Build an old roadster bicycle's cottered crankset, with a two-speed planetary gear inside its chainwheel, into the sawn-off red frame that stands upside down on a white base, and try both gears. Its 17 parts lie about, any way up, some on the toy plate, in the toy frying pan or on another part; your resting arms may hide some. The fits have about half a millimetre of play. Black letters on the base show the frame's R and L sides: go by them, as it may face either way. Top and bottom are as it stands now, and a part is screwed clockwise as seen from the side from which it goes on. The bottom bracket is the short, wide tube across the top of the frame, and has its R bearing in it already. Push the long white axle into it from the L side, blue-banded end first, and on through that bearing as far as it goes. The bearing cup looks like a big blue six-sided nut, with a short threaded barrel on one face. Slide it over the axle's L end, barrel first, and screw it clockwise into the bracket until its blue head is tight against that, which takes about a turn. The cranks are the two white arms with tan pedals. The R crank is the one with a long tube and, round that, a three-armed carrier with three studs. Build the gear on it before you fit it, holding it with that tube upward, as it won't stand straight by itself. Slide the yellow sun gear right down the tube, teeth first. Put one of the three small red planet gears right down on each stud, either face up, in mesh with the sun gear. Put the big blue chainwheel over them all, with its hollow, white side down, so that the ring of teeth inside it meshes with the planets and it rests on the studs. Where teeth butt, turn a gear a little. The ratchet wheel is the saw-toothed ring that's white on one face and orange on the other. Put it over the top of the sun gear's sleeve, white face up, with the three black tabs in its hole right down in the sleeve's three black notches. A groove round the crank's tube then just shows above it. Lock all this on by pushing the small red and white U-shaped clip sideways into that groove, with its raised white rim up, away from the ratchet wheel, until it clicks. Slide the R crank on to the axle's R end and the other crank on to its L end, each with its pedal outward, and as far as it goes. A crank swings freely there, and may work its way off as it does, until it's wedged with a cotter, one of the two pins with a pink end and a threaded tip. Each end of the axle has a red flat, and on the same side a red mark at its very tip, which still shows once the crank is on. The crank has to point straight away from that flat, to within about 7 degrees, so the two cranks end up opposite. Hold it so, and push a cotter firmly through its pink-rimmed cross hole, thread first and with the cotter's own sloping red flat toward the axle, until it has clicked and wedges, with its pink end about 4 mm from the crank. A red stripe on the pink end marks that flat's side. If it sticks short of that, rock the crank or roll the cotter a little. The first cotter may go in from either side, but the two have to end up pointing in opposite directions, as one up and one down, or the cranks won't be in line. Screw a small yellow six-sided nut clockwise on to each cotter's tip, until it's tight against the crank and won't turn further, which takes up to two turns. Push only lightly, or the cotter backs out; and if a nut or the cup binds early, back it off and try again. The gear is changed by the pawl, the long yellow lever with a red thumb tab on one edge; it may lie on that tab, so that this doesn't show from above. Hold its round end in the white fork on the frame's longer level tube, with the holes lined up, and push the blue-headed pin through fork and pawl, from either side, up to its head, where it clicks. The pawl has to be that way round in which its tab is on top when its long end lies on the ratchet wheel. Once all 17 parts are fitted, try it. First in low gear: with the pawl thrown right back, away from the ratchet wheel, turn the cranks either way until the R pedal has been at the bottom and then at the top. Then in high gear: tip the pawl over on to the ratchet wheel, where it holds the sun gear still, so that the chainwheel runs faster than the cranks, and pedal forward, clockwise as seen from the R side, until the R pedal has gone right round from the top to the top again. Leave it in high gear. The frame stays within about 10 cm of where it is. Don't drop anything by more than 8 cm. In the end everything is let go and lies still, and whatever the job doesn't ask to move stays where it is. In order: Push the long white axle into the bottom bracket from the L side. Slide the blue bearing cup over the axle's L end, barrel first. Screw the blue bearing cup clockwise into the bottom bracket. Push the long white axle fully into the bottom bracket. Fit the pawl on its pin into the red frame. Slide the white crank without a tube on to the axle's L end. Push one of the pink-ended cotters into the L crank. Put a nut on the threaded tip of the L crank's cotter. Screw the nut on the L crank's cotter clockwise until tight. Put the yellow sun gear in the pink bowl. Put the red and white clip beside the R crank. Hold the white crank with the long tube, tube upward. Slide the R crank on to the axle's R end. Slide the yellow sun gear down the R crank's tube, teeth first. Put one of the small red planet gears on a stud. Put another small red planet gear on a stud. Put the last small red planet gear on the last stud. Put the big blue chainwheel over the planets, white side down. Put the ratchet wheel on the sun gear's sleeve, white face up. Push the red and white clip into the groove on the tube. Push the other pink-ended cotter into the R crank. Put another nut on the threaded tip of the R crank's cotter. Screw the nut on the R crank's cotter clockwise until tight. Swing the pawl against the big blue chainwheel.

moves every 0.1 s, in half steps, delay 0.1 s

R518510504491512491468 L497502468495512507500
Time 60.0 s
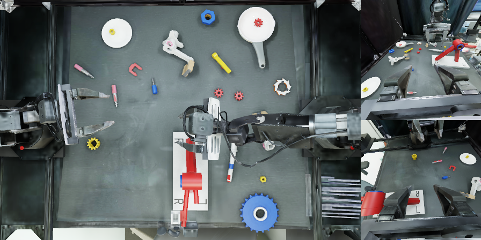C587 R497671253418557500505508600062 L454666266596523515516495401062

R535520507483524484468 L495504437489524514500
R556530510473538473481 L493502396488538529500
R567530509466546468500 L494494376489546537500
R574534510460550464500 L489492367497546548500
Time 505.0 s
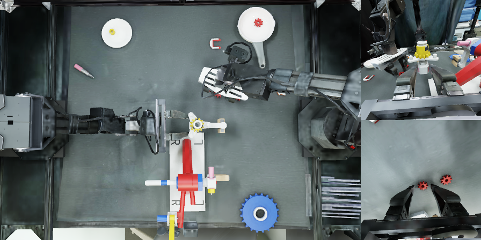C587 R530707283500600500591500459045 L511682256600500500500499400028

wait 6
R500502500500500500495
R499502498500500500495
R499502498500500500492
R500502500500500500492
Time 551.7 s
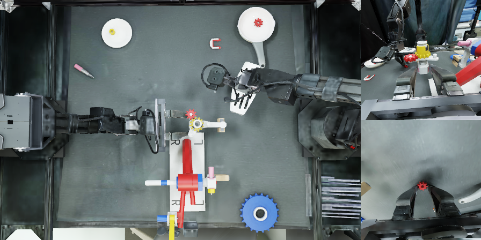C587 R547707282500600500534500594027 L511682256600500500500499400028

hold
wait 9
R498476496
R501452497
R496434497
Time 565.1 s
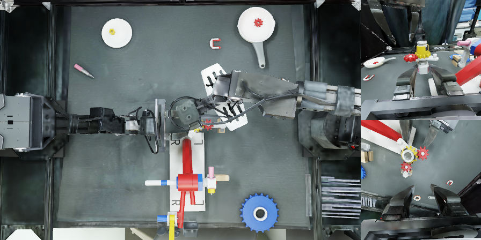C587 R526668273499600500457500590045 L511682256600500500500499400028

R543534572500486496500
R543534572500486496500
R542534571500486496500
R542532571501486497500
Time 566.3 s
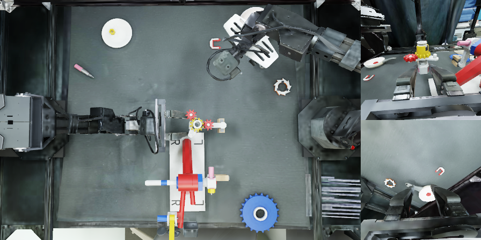C587 R544681310500600501431499572045 L511682256600500500500499400028

R546542569499486494500
R546542569499486494500
R544540570497486495500
R543536572498486496500
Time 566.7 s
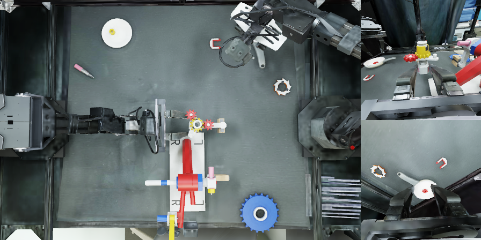C587 R551686321502600501423501564045 L511682256600500500500499400028

R539534570498488496500
R538530562500488496500
R531528552500490496500
R526524543499492498500
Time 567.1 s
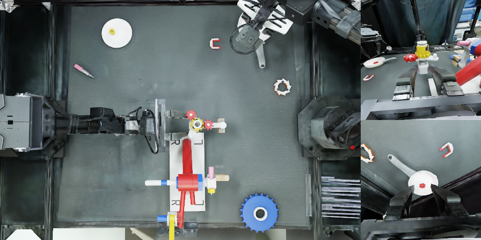C587 R557690333503600501418502557045 L511682256600500500500499400028

R521520532498494496500
R517516525
R515516521499496498500
R514516520
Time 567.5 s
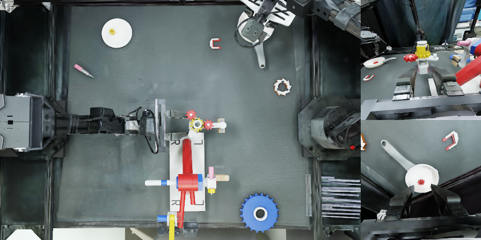C587 R560692338503600502416502553045 L511682256600500500500499400028

R516514519499498498500
R513512518
R515514517496498497500
R513514516
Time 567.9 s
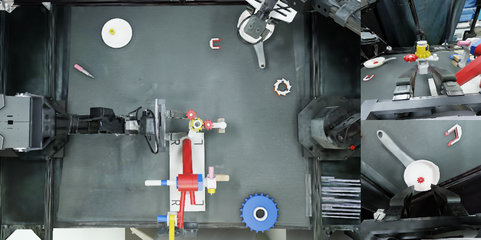C587 R561693341503600502414502552045 L511682256600500500500499400028

R513512512
R509510504
R507508501
R505508502
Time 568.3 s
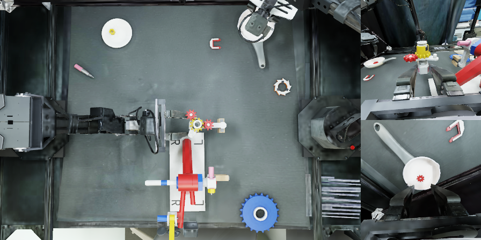C587 R562694342503600502414502551045 L511682256600500500500499400028

R504508500
R505508502
R504506500
R504504500
R503502501
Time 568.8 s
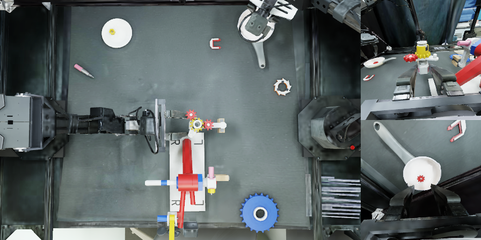C587 R562695342504600501414503551045 L511682256600500500500499400028

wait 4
R504520503501492502500
R508536503501486502500
R509540500500486500500
R508538494500492500500
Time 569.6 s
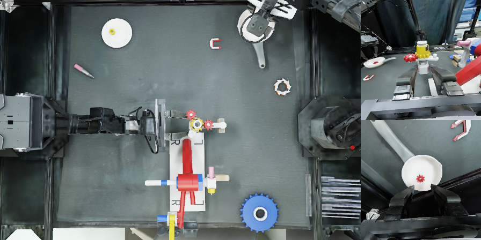C587 R563698344503600502411502546045 L511682256600500500500499400028

R508536494499494498500
R506530495
R508524494
R505522493
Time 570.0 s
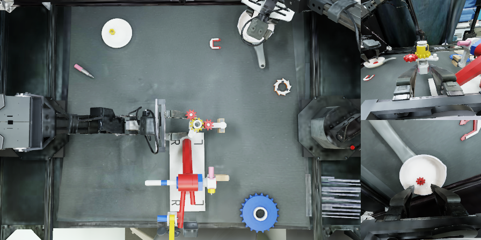C587 R563702344503600503410501543045 L511682256600500500500499400028

R508522494
R507524492
R507522492
R507518492
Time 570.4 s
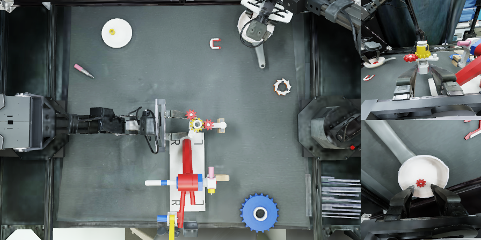C587 R563705344503600503410501543045 L511682256600500500500499400028

R504512491
R505508493
R505508493
R507506492
R507506492
